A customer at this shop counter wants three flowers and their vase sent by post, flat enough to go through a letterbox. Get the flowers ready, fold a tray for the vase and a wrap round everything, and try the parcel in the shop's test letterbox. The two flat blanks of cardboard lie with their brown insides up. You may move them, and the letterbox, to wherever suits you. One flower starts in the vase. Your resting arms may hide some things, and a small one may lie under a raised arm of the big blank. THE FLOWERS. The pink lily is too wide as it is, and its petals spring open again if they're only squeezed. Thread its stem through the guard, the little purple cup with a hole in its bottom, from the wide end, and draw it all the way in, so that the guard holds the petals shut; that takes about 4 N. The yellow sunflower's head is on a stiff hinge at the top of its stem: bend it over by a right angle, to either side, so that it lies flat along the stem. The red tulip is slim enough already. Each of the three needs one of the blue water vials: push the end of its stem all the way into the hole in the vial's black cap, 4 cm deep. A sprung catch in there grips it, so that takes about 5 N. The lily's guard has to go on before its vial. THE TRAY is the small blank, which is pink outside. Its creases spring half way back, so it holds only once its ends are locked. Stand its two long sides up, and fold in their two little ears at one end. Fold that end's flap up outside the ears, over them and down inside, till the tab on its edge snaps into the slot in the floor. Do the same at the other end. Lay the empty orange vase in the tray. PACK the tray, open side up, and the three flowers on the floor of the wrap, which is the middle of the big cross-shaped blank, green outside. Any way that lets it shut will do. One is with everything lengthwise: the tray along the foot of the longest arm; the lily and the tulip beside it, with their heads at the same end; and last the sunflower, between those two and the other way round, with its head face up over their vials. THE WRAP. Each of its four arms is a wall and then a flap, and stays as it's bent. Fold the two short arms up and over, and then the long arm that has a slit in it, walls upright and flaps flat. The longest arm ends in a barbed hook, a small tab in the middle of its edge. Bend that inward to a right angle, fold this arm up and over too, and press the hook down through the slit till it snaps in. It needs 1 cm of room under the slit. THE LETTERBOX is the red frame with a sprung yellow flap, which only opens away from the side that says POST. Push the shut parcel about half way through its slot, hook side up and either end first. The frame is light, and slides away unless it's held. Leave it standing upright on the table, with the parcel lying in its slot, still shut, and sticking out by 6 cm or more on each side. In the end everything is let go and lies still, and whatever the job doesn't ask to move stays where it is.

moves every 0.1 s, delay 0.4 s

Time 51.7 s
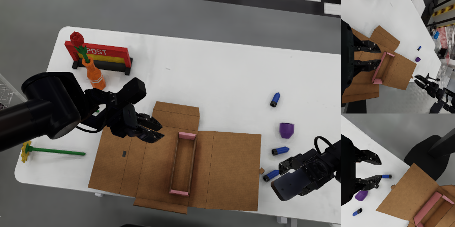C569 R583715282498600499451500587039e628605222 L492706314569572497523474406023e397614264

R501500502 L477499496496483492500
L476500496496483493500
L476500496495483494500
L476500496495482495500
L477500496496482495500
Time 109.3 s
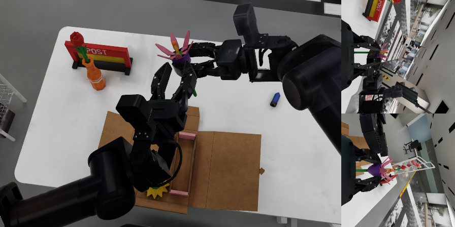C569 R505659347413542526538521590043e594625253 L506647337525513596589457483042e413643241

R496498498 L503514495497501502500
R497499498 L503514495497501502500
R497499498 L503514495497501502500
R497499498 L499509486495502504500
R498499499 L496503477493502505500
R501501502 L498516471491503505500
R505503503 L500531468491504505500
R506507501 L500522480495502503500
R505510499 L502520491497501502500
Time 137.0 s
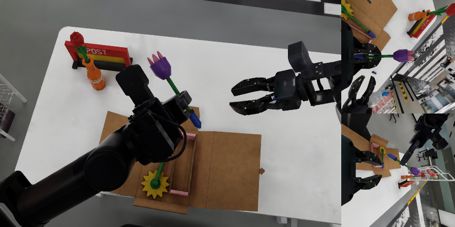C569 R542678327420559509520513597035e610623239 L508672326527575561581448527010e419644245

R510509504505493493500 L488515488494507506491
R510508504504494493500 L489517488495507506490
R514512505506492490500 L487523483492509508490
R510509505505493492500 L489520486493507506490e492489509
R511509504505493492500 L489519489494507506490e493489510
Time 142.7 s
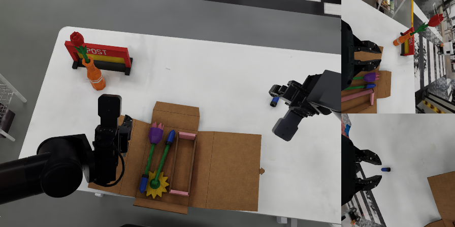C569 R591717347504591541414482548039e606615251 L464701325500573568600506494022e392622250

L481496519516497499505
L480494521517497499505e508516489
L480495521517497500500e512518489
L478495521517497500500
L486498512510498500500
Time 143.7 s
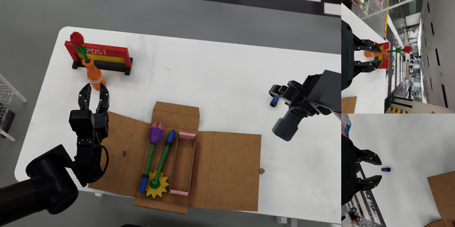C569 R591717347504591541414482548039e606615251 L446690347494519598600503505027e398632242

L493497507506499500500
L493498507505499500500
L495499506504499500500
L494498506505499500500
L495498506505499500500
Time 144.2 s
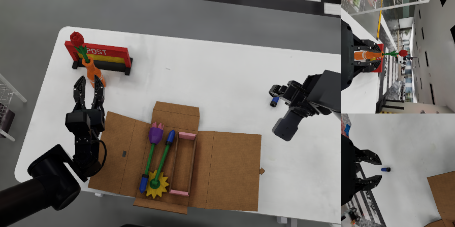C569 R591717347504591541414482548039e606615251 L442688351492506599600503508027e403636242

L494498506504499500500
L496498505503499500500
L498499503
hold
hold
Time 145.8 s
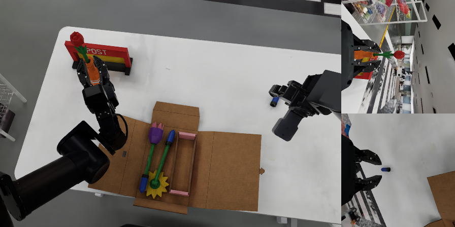C569 R591717347504591541414482548039e606615251 L441686364464508593593497536027e418642250

L500500506497494499500
L502497508498494499500
L501498507498494498500e516502504
L501500507497494498500e516502503
L500500506497494498500
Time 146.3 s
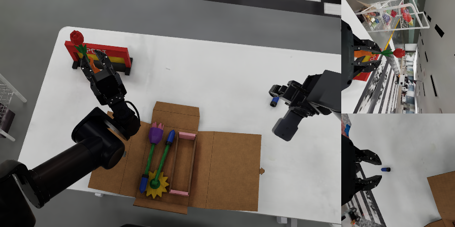C569 R591717347504591541414482548039e606615251 L443685368452515586587496549027e426642255

L499500503499496499500
L499499501
hold
hold
hold
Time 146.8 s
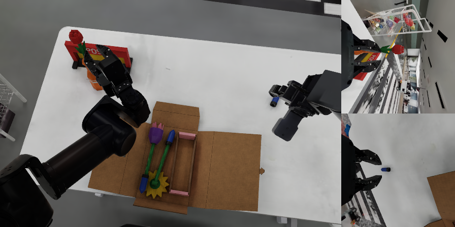C569 R591717347504591541414482548039e606615251 L444684371444520581582495557027e432642258

L507498492502503503500
L514496485505505506500
L511500487503504504500
L500506491502504503500
L491505493504505504500
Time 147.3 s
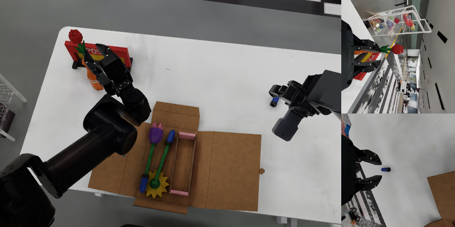C569 R591717347504591541414482548039e606615251 L444683371444518581582495557027e433642258

L487510490503505505500
L489509491502504504500e494506487
L492507493502503503500e498505489
L494506495
L496504497501501502500
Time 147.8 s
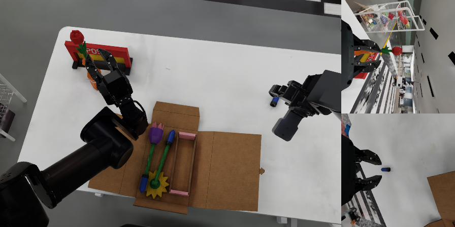C569 R591717347504591541414482548039e606615251 L445683367450508586586497550027e430644254

L496502497502503502500
L494505495502503502500
L494506495502502503500
L496505496501502503500
L499503497
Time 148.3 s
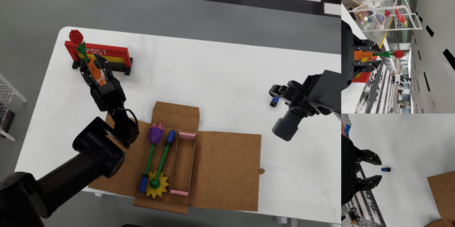C569 R591717347504591541414482548039e606615251 L442685364454502589589500546027e429645251

L499502498
hold
hold
hold
R501512503500500500494 L500501504498500497495
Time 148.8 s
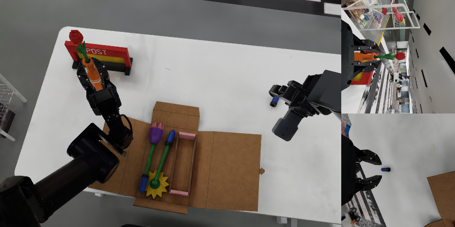C569 R591717347504591541414482548039e606615251 L440687363457499590590502543027e428646249

R503523506500500500494 L499501509496500494495
R502528507499500499495 L494498517498500496500
R503526508 L490497522
R502517507 L490499517
R504509505 L494499511
R503503503500500500467 L498499506500499500476
R500501502500500500467 L499498503500499500476
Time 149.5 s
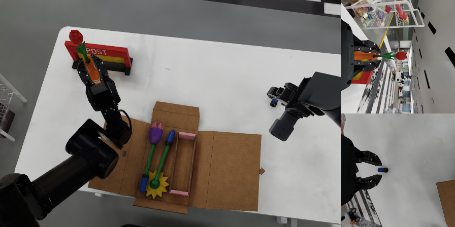C569 R591725349504591542414482548034e599618255 L439687367458504591591499542023e427645250

R500499501500500500476 L500499501500500500485
R499499501500500500482 L500499500500500500490
R499499501500500500482 L500499500500500500490
R499499501501500500482 L500500500500500500490
R499482498 L499482501
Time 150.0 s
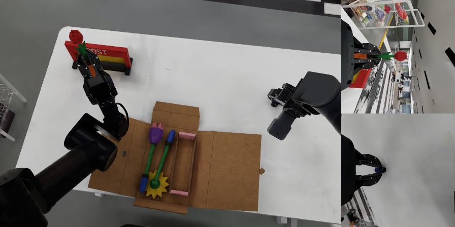C569 R592729351505591541414483549020e592619259 L437687371457504590590499543010e429644253

R499466494 L499463501
R493468494497505503490 L501455502
R484478495493509506490 L504460502
R485487497494507505490 L503471502
R486486495493508504490 L501469502e487495497
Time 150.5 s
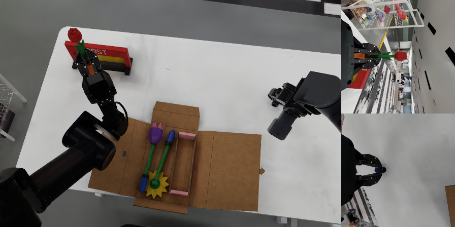C569 R593725349506591541414484549020e596618257 L436683371456504590590500544010e426643253

R481485489491512505490 L500466501e485494496
R482487496495508505490 L499473501
R484492495495506505490 L514486494498503496490
R484492489493508504490 L528494487495506493490
R481490490493509504490 L535492484495508491490
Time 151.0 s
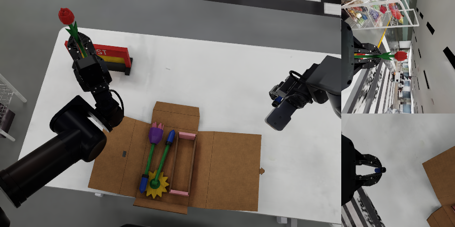C569 R588716344505596527424486564020e601615256 L436666372457504590590500543010e414638252

R486494494496505503490 L521495490497505494490
R486494494496505503490 L520498489497505495490
R482492488494508504490 L526501484494506493490
R477490488493509505490 L533500480494508492490e499506488
R485494492496505503490 L521499487497505495490e501506489
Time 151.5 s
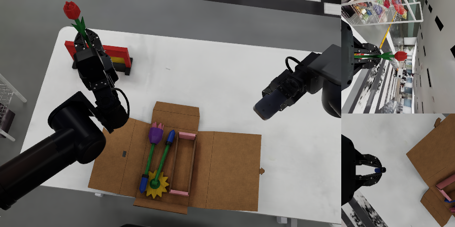C569 R580711340501599516435489575020e600616256 L446659368464513593593493537010e409637250

R485495492496505503490e497508496 L519502486496504494490
R481494487494508504490 L524503482494505493490
R476492487493509505490 L530503478494507492490
R483494491496505504490 L520502485497505495490
R483495492496505504490 L520504484496505495490e502506490
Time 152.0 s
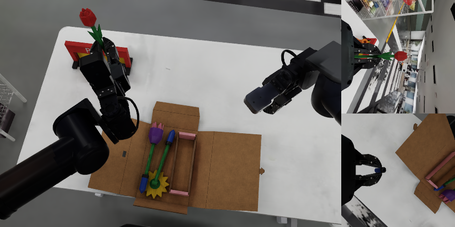C569 R572707335497600506445494583020e600617255 L458660361476524594595485528010e408638247

R481494487493508504490 L524507480494505493490e503507488
R476493485493509504490 L528507476494506492490
R482495490496505503490 L519504484496504495490
R482496490495505503490 L519506483496504495490
R479494487493508504490 L523508478495505493490
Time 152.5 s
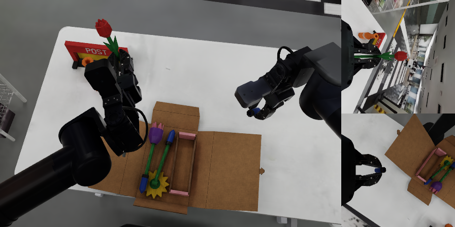C569 R564705329491599496457500590020e599620254 L470662352488535593595477521010e407639244

R474494485493508505490 L528510474494506492490
R483496490496506503490 L519507482496504494490
R483497490496506503490 L518508482496504494490
R480496486494508504490 L521511477494505493490
R475495484493508505490e498501501 L525513473493505492490
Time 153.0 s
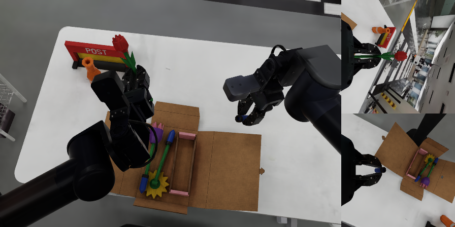C569 R554702322484598486469509595020e596623253 L481666342500544590593467516010e408641240

R483496490495505504490e500497503 L517508482496503495490e505506487
R486497491495505502490 L516509481496504495490e504506486
R484497489494508503490 L518512477495504493490
R476497485493508505490 L521515473493505492490
R484498489495505503490 L516510481495503495490
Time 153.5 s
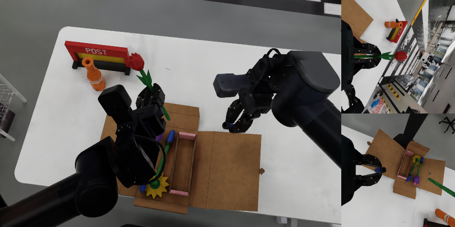C569 R544700316475594479481517597020e595625253 L491671332513551585590458512010e409643235

R480498487493508504490e497501501 L506503492
R473497482490512506490e496503500 L502499498
R482498488494507503490
R481500488493508504490
R478501487491511506490
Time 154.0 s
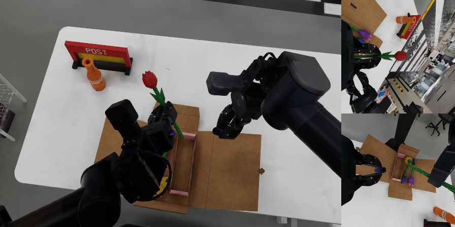C569 R536699310467590472492527596020e593626253 L499676322523556580586450510010e410645230

R482501489493507505490
R488502491494507503490e498502499
R487502492493509504490e498502499
R489503492494508503490
R492502494495506502490
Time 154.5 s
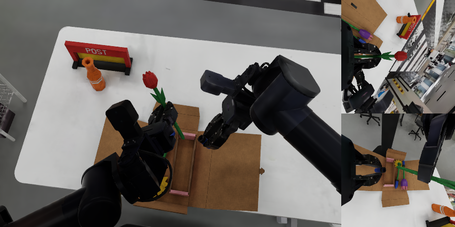C569 R525699303454582466505541591019e590629252 L500676322523556580586450510010e411645230

R492502494495505503490
R493502496496505503490
R494504496496505502490
R494503496495505502490
R494503495495505503490
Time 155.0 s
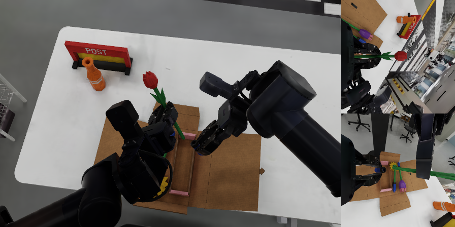C569 R520700300446576464514550586019e588631251 L500676322523556580586450510010e411645230

R495502496496505502490
R497501498498503501490
hold
hold
hold
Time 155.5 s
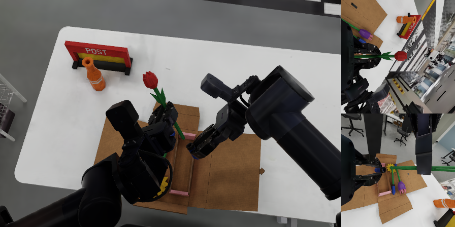C569 R517701298440571463518557580019e586633250 L500676322523556580586450510010e411645230

hold
L502504499
L503508498
L504512497500500499490
L504512497
L504511495
L504508495
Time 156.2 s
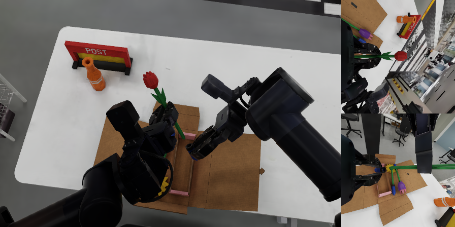C569 R517701297439570463519558579019e586633249 L500677322523555580586450510010e411645229

L505507494
L505507494
L505509493
L506510492
L507512490
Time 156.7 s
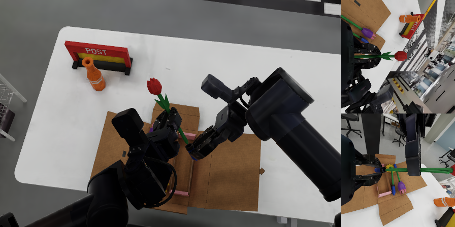C569 R517701297439570463519558579019e586634249 L503681320523555580585449510010e414647227

L508511490
L506509492
L505507494
L506507493
L506507493
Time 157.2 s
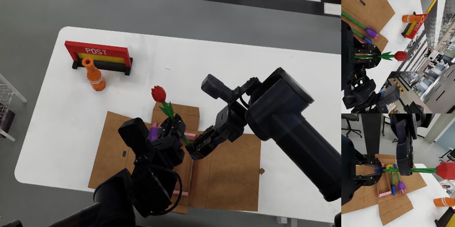C569 R517701297439570463519558579019e586634249 L505685316523555580585449510010e416648225

L504506494
L504506494
L505506494
L505505495
L504503496
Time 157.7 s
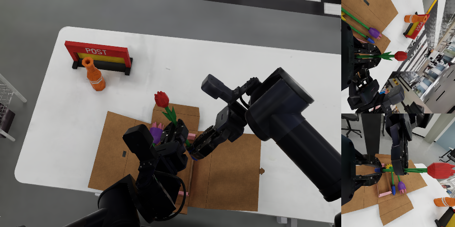C569 R517701297439571464519558579019e586634249 L507688314523555581585449510010e418649223

L503502497
L503502497
L503502497
L503502497
L502502498
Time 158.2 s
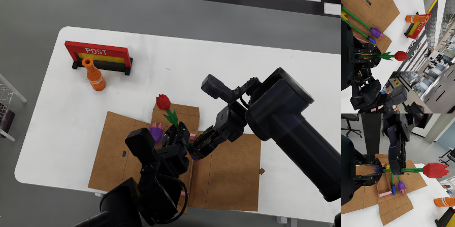C569 R517701297439571463519558579019e586634249 L507689313523555581585449510010e419649222

L502502498
L502502498
L501502498
L501501498
L501501498
L501502498
L501502498
L501501498
L501501498
L501502498
L502503497
L503504496
L503504496
L502503496
R498499501 L501501498
R498499501 L499499500
R498498501500500501517
R499499501501500500517
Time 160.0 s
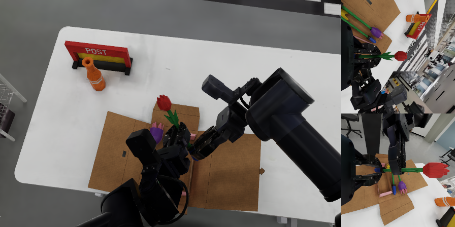C569 R517702297440571463520558579019e586634249 L508689313523554581585449510010e419650222

R499499502501500500514
R502501501500500499506 L497498504
R503502500 L497497504
R502502499 L497498503
R502502499 L498499502
R502501499
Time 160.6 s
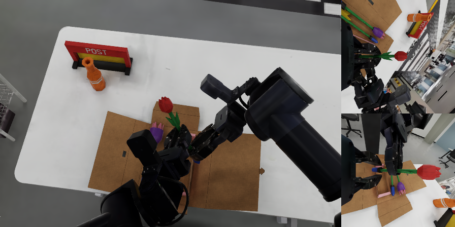C569 R516701297439570463519558579034e586634249 L509690311524556579585449510010e419649222

R511491505
R519480510
R523473516
R511485496506499498500 L497506497495503502491
R501498476512499496500 L495512494490506504490
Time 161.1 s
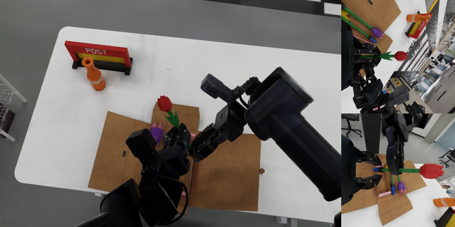C569 R517701297439570463519558579035e587633249 L508690312524555580585449510010e418649222

R494504468510498497500 L495508497491506504490
R494504468509497497500 L496507497491506504490
R495504467511497496500 L495510495489507505490
R495504469509497497500 L495508497491506504490
R494504468509497497500 L495508497492506504490
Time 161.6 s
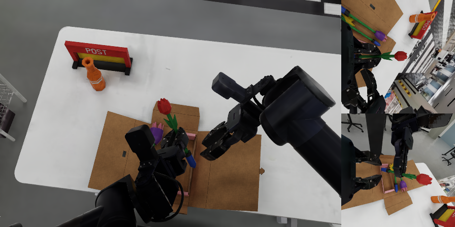C569 R523695295443576470521549585035e595632244 L507693310525564573588453510010e415648225

R495505466512498496500 L494511494489507505490
R494504466509497497500 L494509496491506504490
R494504464508497497500e511500475 L494509499491506504490
R495505465511498496500 L494513494488507505490
R494504465509497497500 L494509498491506505490
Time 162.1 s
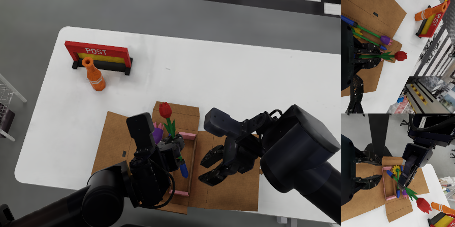C569 R522698281450585484521530593035e602636230 L505699306528578555592462508010e411645232

R493504465508497497500 L494510498492506504490
R495505464510497496500 L494513494489507505490
R494504465508497497500 L493511496490506505490
R495502478503498499500 L494511497489507505490
R497500492 L493516492486509506490
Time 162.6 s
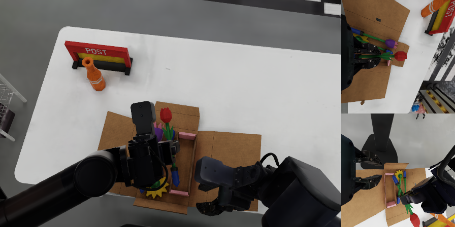C569 R521701265458591501519508598035e607637216 L502706303527590534595470503010e411642241

L492517494485509506490
L492518493485509506490
L495518497492505504490
L499516500498501502490
L502514497
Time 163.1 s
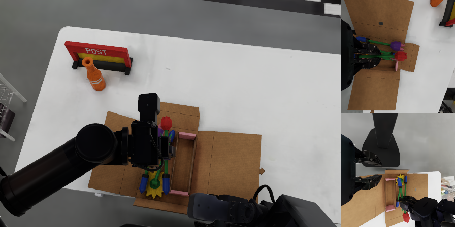C569 R519702256460591507517500599035e608636210 L498712299522597511598479496010e414640250

L502512497
L502509498
L502507498
Re497503495 L502506498
Re497503494 L501507498
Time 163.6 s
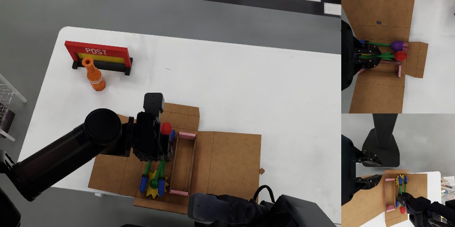C569 R519702256460591507517500599035e608636210 L497720298518598500598483492010e419639255

R498501499 L502508498
L502506498
L501503498500501500514
L501501498500501500509
L501500498499501500507
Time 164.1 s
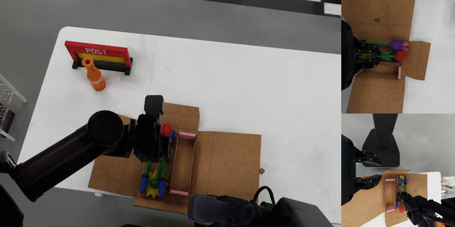C569 R519702255460591506517500599035e608637209 L497724298518598500598482492010e420640255

L501500498
hold
L501501498
hold
hold
